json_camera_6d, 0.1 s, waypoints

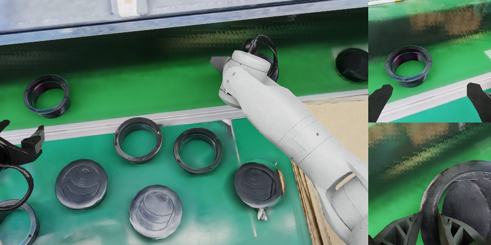R 145 -155 922, 10 -27 96, 93 36 1, 18. L -346 8 727, 11 -46 88, 99 15 -4, 82. Camera 841, 0 -44 -90
{"right": {"position": [0.145, -0.155, 0.922], "rotation": [0.350, -0.893, -0.283, 0.932, 0.364, 0.005], "gripper": 0.018}, "left": {"position": [-0.346, 0.008, 0.727], "rotation": [0.111, -0.877, -0.468, 0.988, 0.150, -0.045], "gripper": 0.082}}

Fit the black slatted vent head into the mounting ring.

{"right": {"position": [0.116, -0.160, 0.907], "rotation": [0.354, -0.894, -0.276, 0.928, 0.372, -0.015], "gripper": 0.000}, "left": {"position": [-0.346, 0.008, 0.727], "rotation": [0.111, -0.877, -0.468, 0.988, 0.150, -0.045], "gripper": 0.082}}
